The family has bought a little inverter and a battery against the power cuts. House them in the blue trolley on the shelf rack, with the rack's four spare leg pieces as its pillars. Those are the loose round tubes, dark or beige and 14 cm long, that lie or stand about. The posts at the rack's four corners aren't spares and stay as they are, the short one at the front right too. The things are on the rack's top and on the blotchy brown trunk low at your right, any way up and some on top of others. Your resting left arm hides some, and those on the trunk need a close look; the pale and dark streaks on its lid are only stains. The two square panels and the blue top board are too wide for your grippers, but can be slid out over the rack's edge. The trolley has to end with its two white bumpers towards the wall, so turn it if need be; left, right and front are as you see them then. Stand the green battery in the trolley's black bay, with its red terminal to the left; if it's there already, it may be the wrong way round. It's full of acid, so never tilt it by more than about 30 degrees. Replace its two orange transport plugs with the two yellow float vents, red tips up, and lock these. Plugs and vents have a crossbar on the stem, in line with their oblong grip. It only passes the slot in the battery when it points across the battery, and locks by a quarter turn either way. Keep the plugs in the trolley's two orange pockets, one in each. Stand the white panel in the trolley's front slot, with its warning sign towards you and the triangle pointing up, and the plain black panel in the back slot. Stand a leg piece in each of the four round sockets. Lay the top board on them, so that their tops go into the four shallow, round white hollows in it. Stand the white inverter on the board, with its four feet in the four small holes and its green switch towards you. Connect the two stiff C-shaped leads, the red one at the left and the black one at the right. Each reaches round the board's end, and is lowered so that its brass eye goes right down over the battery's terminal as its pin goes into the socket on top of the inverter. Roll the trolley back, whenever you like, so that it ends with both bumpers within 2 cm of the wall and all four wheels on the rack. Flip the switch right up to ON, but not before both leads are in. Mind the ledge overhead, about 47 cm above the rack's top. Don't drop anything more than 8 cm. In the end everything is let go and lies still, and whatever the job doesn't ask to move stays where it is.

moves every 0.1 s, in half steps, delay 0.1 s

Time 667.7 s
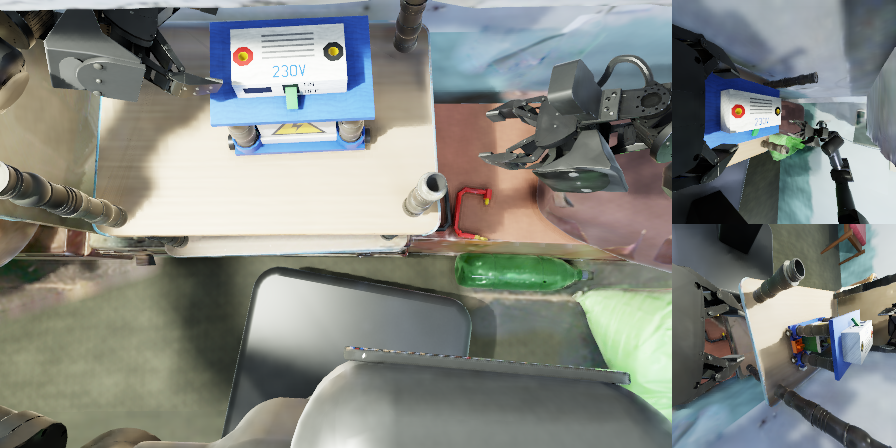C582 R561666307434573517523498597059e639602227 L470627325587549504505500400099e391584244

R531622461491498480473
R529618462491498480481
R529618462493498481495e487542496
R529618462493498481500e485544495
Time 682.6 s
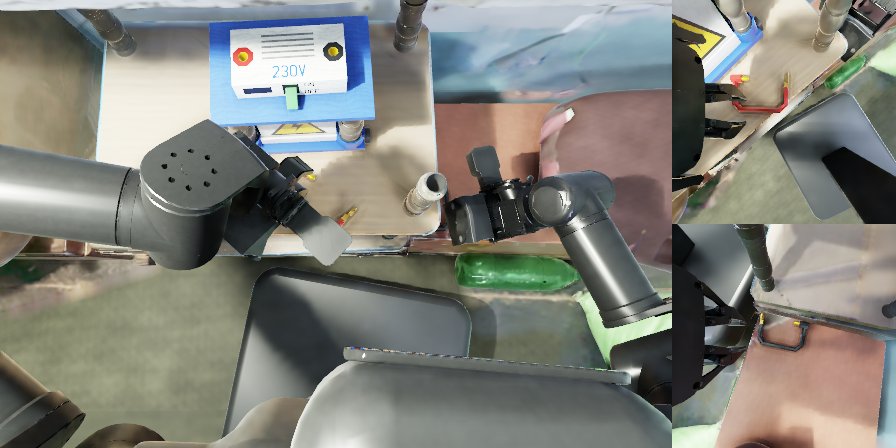C582 R571740288488599501598512518032e605645227 L482669282505600502434505425033e406580263

R505542533491520490500
R507532532495516491500
R505524521497512493500
R504518513497510495500
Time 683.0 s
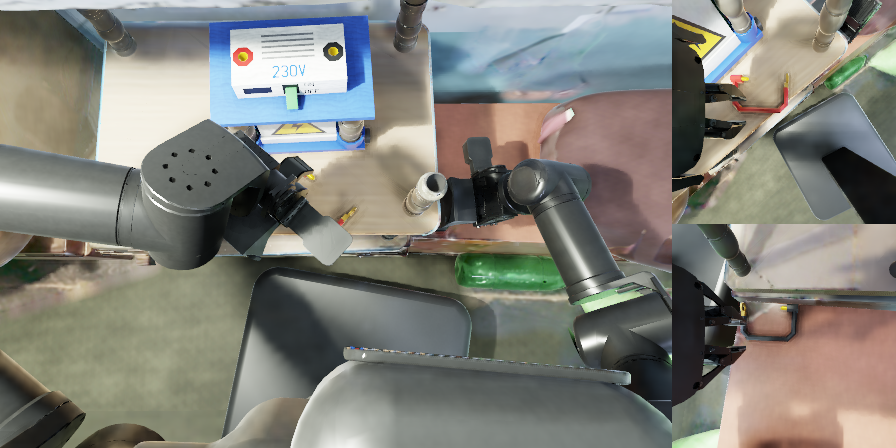C582 R572747293493600498600507505032e596646235 L482669282505600502434505425033e406580263

R503510507496504497500
R503504505e502494511
R502500502
R504500499
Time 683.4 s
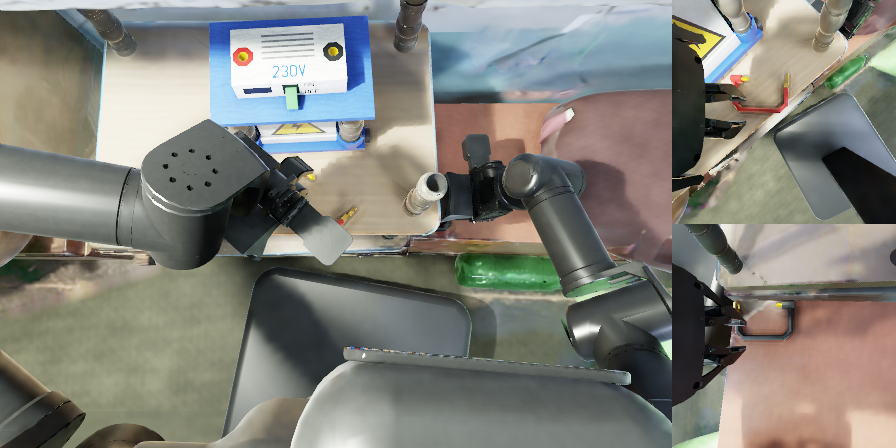C582 R571749294494600497600506504032e594645238 L482669282505600503434505425033e406580263

R507500497
R504500499
hold
hold
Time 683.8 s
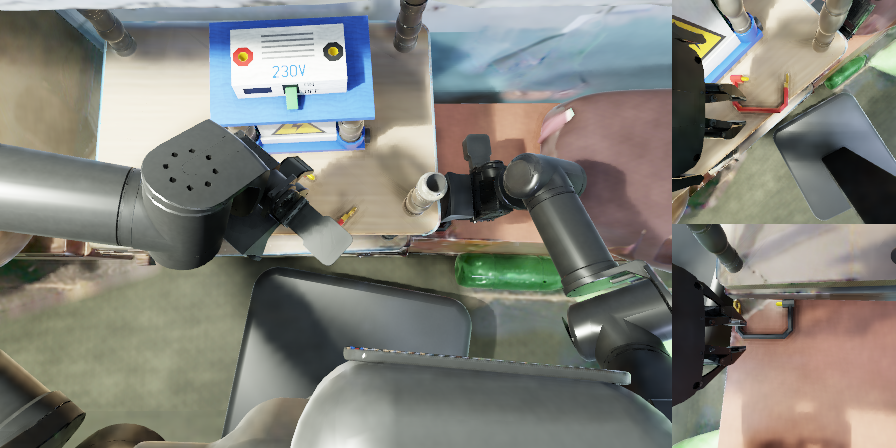C582 R572749294494600497600506504032e594645239 L482669282505600502434505425033e406580264

hold
R500520500 L502518498
R498536500 L502532498
R496530497 L501530496
R496522501 L500524498
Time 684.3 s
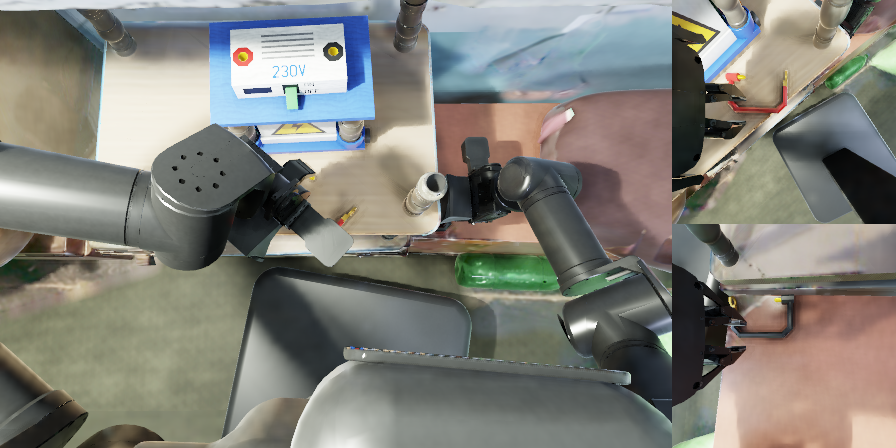C582 R572753294494600497600506504032e592645240 L482673281505600502434505425033e407582265

R497522504 L502522500
R496520501 L500522500
R496514499 L500516500
R496512501 L500514498
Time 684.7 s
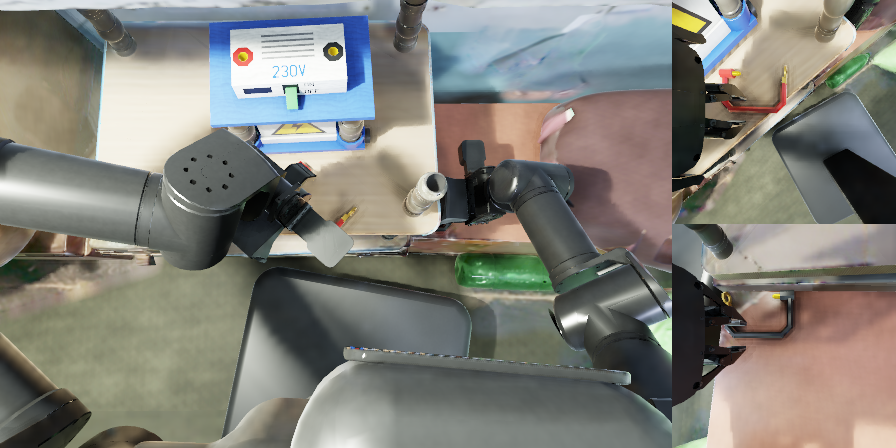C582 R572757294494600497600506504032e589644243 L482677281505600502434505425033e408584266

R498512502 L502514500
R496514501 L502514500
R498514502 L502514500
R498510500 L500512500
